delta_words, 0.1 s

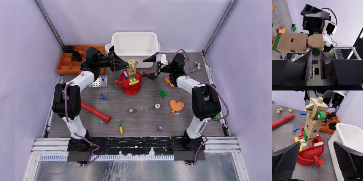R 51 724 566, -100 -4 8, 9 -32 94, 86. L -55 679 554, 99 0 17, 0 -100 1, 18. Camera 968, 0 87 49, 100 0 0

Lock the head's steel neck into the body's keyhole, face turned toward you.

R right 0 L open 13
